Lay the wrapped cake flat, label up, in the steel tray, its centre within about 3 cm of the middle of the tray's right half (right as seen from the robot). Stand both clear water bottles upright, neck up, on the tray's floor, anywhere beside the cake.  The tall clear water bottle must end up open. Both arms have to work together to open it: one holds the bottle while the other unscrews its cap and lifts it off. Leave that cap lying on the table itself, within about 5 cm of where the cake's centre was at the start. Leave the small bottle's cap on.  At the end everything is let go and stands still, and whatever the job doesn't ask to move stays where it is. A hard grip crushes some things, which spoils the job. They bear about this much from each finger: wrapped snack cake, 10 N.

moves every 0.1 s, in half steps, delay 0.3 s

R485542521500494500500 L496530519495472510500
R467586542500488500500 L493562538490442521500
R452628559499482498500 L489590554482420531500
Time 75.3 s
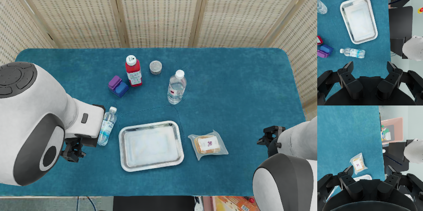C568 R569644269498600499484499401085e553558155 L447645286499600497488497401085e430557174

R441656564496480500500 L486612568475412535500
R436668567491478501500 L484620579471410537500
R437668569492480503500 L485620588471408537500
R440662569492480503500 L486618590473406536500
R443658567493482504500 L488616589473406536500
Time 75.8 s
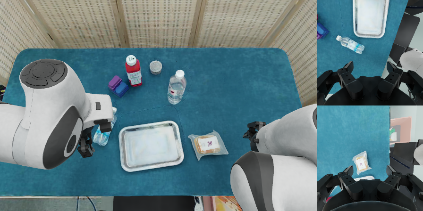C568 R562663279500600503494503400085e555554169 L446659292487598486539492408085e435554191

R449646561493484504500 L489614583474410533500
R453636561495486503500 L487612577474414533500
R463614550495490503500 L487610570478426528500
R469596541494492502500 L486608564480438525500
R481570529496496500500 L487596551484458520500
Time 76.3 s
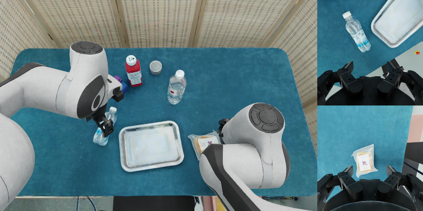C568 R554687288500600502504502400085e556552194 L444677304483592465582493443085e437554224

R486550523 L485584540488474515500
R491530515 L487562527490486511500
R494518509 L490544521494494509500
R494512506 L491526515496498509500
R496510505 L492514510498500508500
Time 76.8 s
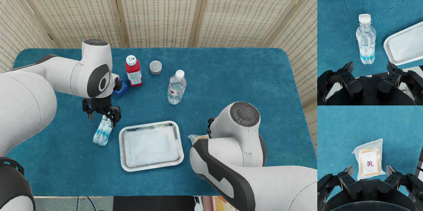C568 R551699293499600500506500400085e556554211 L443694312488587453595497470085e435562247

R495510503 L493508507500500507500
R495510503 L492508505499502506500
R495510503 L493508504499502506500
R498510504 L493508504499502506500
R498508504 L493508504
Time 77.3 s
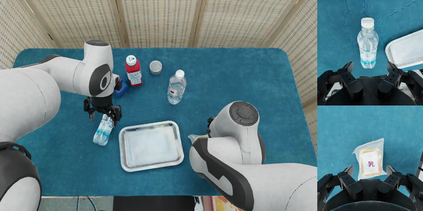C568 R550699294499600500507500400085e556555212 L443696313487587453596498471085e434565251

R499506503 L498508504
L499508503
L501506502
hold
hold
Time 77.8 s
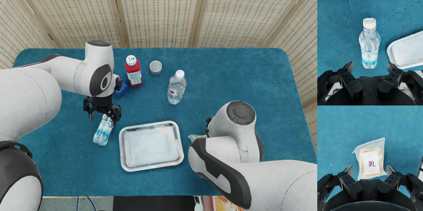C568 R550701294499600499507499400085e556555214 L442697314485587453595500470085e434565251

L497496499
L499496498
L499496498
L499496498
hold
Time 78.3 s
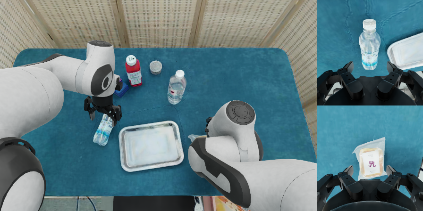C568 R550701294499600499507499400085e556556215 L442697314485587452595500470085e435566253

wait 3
R502516496500496500500 L499520498
R501534494 L499542498
R503552493500494500500 L499562498
R502568492 L500580500
R502572489 L502584499
R504570491 L503580498
R506556494 L504562500
R507542496 L504544502
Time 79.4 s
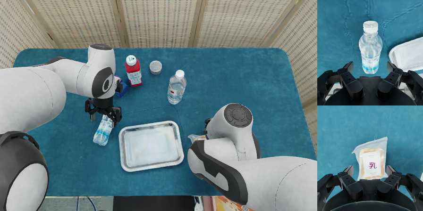C568 R550706294500600500509500400085e556557218 L441704314485586452595500470085e434568256

R507526500498500501483 L503526505503498501460
R508516502500500500483 L503516508503498501460
R508510505500500500484 L503510508503500501460
R508510505 L503510508503500501460
R508510505 L503510508503500501460
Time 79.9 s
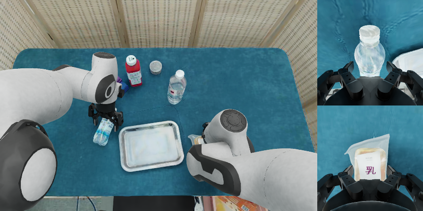C568 R549713293499600500510500400069e556560224 L441711313485586451595500470062e434572260

R508510505 L502512506503500501460
R507482503500470500500 L505478504504502495460
R506454501500438500500 L507446500506506491490
R494434502498416501500 L511424498510516479490
R485416498497406499500 L512404490515526467490
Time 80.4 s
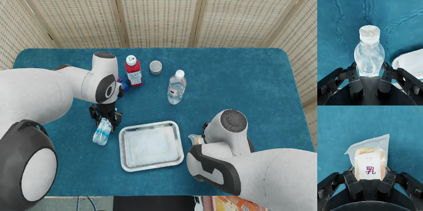C568 R550713293499600500512500401068e556560223 L442711313484586451595500470055e434571259

R459414495499404498500 L517402478517538449490
R436422493499402498500 L515408464521546437490
R408442490499400498500 L513420456525552427490
R388460488497398499500 L509430454528556425490
R375476490497398499500 L509436454532558423490
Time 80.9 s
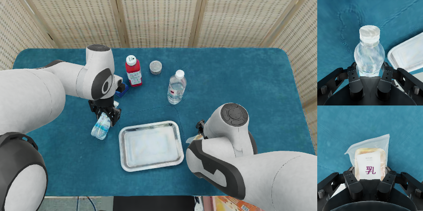C568 R546704296499600500564500423068e556558219 L444700317494591460587485452055e434565251

R369484491497398499500 L510440456532558423490
R375496494498406497500 L515446457532558423490
R383508499496412498500 L521450458533558425490
R401528501496430498500 L528458454532560423490
R417542503494444499500 L534462452532560423490
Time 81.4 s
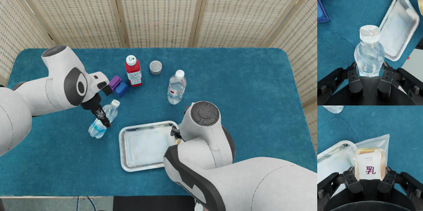C568 R523699296500600501597501477068e551557217 L446690314527592472548462421055e430558238

R441554504494464499500 L537468450532560423490
R458560505496476500500 L539474449531558421490
R473554506497486502500 L541482453531556421490
R485544507498492501500 L542490459529554420490
R493526507 L540494470525548427490
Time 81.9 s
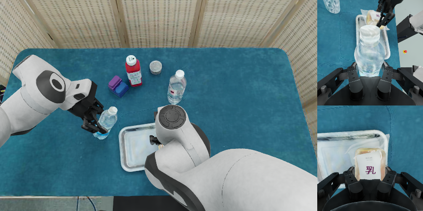C568 R507706295501600500599499511068e548560224 L451684306556577469494467406055e427557236

R495512508 L538492481522540434490
R494502506 L530490495516528447490
R495498503 L525488503514518458490
R495498503 L521486508510508470490
R495498503 L518484510508502479490
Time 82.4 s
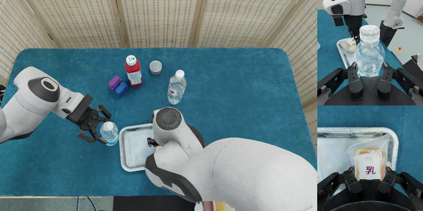C568 R506712296500600499599500514068e547564230 L456683297570557457454489412055e423560241

R497498502 L515482509505498482490
R497498502 L515480509505498485490
R497498502 L515482509505496485490
L514482508503496486490
L510486505502496489490
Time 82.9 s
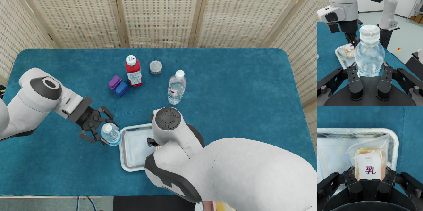C568 R506712296500600499599500514068e547564230 L457683297572553455449495414055e421562245

L505492504503498493490
L502496503
hold
hold
hold
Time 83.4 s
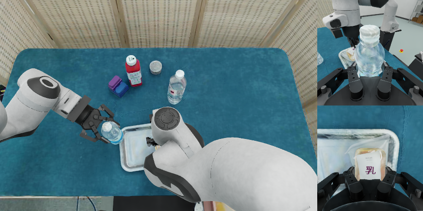C568 R505712296500600500599500514068e547564230 L458681298575550457450499413055e420562244

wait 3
R502500499499500498512
R502500499499500498512
R500500500500500500511
hold
R499460498500522500500
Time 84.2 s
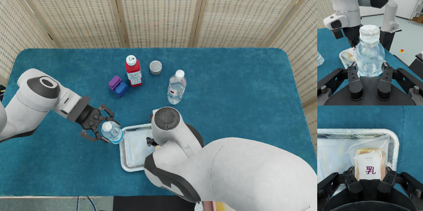C568 R505712296500600499599500514079e547564230 L459681298575550457450500413055e420562244

R499420498500544500500
R502380506500560500500
R504350510500566500500
R510334522501570502484 L527508483
R515332531501572502484 L554512466
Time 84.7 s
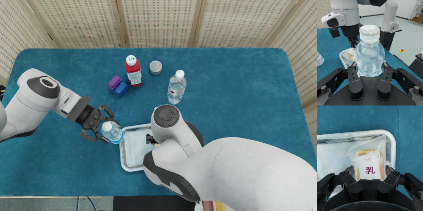C568 R506705298501600498600499493080e547561225 L459681298575550457450500413055e421562244

R519336549502572503485 L578518451
R525344565500572504500 L590522440
R527352580500572504500 L590522433
R528358589499572506500 L585520432
R526376600497572507500 L571520436504500507490
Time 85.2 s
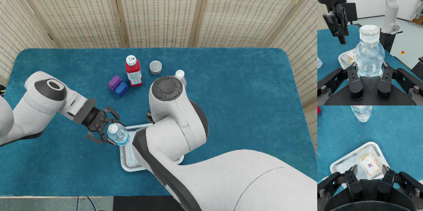C568 R509675308502600500586498450064e549556214 L470684294576547455450499413055e423562245

R524394608498572508500 L560522441506498506490
R521430622498570508500 L544528450506498506490
R520462636496568509500 L533534458506498506490
R517496634495558508500 L517536468506498506490
R516514630494550506500 L508540476506498506490
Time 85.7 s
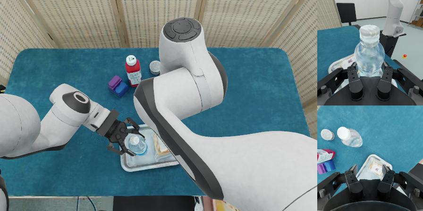C568 R516651327502600502554500416064e550558217 L484689286576547455450498413055e427562245

R511520602496536505500 L504536483
R503514576497526502500 L501534487
R497504544498514501500 L502528489
R492492521 L502522492
R490486506 L502516492
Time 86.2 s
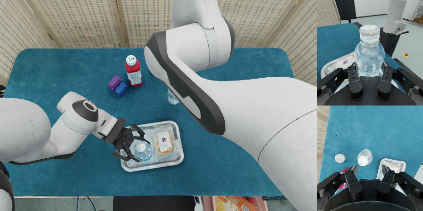C568 R521654346500600499527499404064e550564231 L486694283575549456451498413055e428562246

R490484499 L503512493
R492488498 L501510494
R493490497 L501510494
R496492498 L500510493
R496494498 L500508493
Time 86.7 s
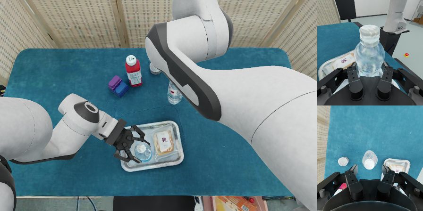C568 R520653348500600499525499403064e550567235 L486695283575549456451498413056e428563247

R498496497 L501504494
R498496497
R500498496
R501498497
R501498497
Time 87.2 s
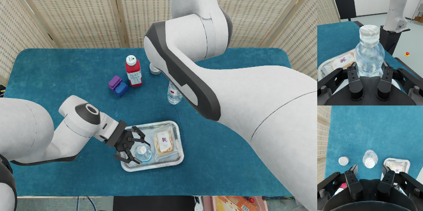C568 R520653348500600499525499403064e550567235 L486697282575550457451499413056e428563247

R501498497
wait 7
R502516499 L498500501500500500530
R504530502 L498500501500500500530
R506542501 L498500501500500500530
R506552506 L498500501500500500522
R502554511 L500500500500500500510
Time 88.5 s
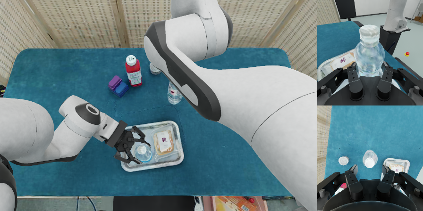C568 R520653348500600499526499403064e550567235 L486697282575550457451499413069e428563247

R500554512
R499546513 L472494515498494494500
R500536514 L445490533495490489500
R500526514504500502460 L420486549493484485500
R500520514504500502460 L406484560493482481500
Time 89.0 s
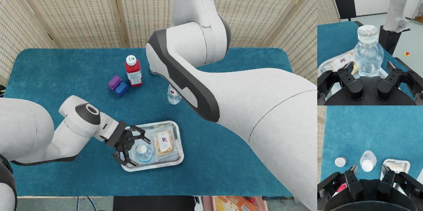C568 R520660347500600498526498403064e550567235 L485697282575550458451499413085e427563247

R500518514504500502460 L397488565492482479500
R500516514504500502460 L397494565490484480500
R499516513504500502466 L397500565490488480500
R499516510501500502470 L398504567490490480500
R499516510501500502470 L409506562491494482500
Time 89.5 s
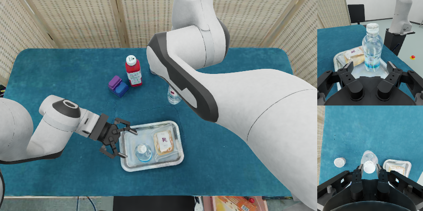C568 R521660347500600498526499403030e550568236 L469693294586542469466501406085e419566250

R498516508501500502470 L418506554490496485500
R497484507501516502490 L439506539492500488500
R494452506501532502490 L454504525493502493500
R483432492501546502490 L470502509492506495500
R469416477500552500490 L480500498493508497500
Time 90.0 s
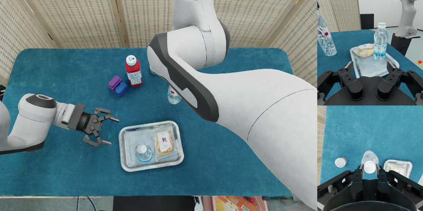C568 R521660348500600499524499403030e550567235 L456693306592533477475501403085e411572255

R446418444497554499490 L484498494493508500500
R427424419497554499490 L485498491493508500500
R407444391497554499490 L485498491494508502500
R398462370496554498490 L485498491494508502500
R397476357496554498490 L485498495496506500500
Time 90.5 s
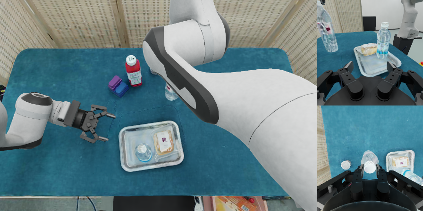C568 R512651344498600501493501400030e548565231 L454694307592531477476502403085e409574257

R397482352497556499490 L489498498
R399484356499556498490 L493500500
R401484359502556499490
R408488371502552499490
R417492380502548499490
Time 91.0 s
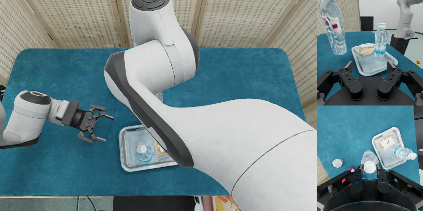C568 R492650324499600499464499407030e545560221 L452693306591531474473499404085e408574257

R435500402500538500490
R450508418500532500490
R471514443501522502490
R486516459501516502490
R497508473501512502490
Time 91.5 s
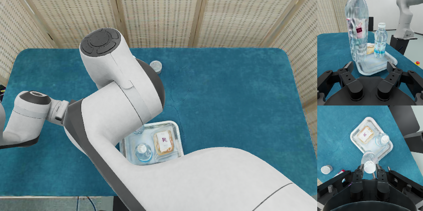C568 R474653304499600499441499420030e542556213 L452694306592531474473499404085e408575257

R502502480500508500490
R501492483500508500490
R500486486500506500490
R499484487500506500490
R499484487
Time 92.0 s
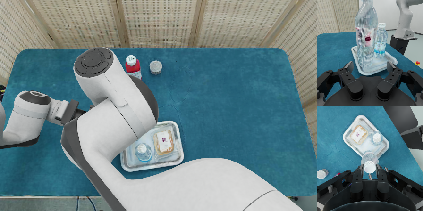C568 R473657302499600499438499422030e542556212 L452694306592531474473499404085e408575257

R499484487
R499484487
R499484487
R501486487
R504490488
R506496491
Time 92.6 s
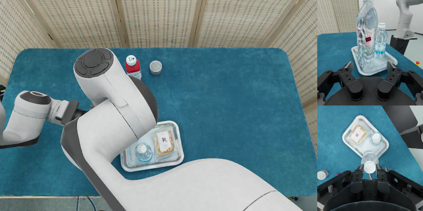C568 R472656301499600500436499423030e542556211 L452694306592531474473499404085e408575257

R506500494
R504502500
hold
hold
hold
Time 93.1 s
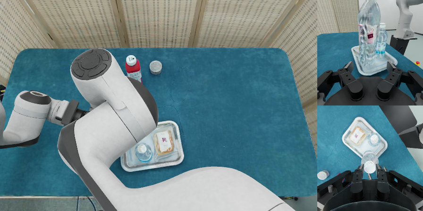C568 R472655300499600500436499423030e542555210 L452694306592531474473499404085e408575257

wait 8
R496508500 L531500490
R494514499494500502490 L562498482
R494520499494500502490 L587498473
R496526500494498502490 L600498472
R497530502 L596496472
R496530505 L585496474
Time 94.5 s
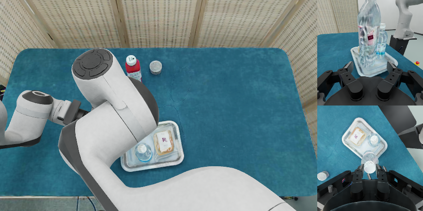C568 R473655299499600498435498424030e542556210 L457693305591530472471499404085e410574257

R496524505 L567496479500494500500
R494520506 L553496483500494500500
R495514508 L539498490500492500500
R495510508 L527500494503492501500
R495508508 L518500498503492501460
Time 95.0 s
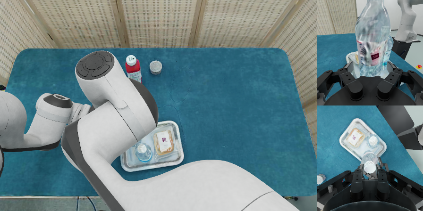C568 R473659298500600496435496424030e542556212 L474693300591530471470498405085e415571256

R495508508 L510500501503494501460
R495508508 L508498502502494499460
R497508507 L507498503502494499460
R496508505 L508498502502494499460
R496506505 L507496500502494499460
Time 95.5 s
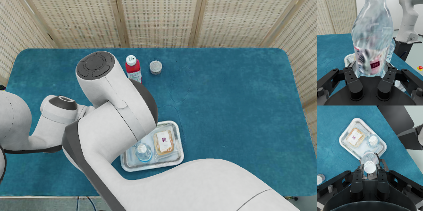C568 R473659299499600496436496424030e542556212 L476693299591531471470498405059e417571256

R497504502498460501490 L506496498502496499460
R496504500498418501490 L503496498
R496502500498386501490 L499498498
R496502500499372498490 L497500499
R496502500499366498490
